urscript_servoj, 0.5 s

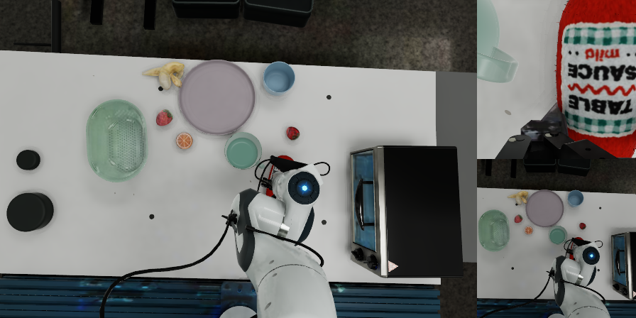R joints -8 20 -5 -143 5 161 -3, 449 -116 26, -1 -1 -100, -27 -96 1, 63. Camera 458 44 1036, 8 -3 -100, 4 -100 3
servoj([-0.1413, 0.3498, -0.0891, -2.4948, 0.0907, 2.8046, -0.0514])
rq_move(61)

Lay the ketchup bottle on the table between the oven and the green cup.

servoj([-0.1454, 0.3628, -0.0848, -2.4885, 0.0955, 2.8130, -0.0555])
rq_move(137)
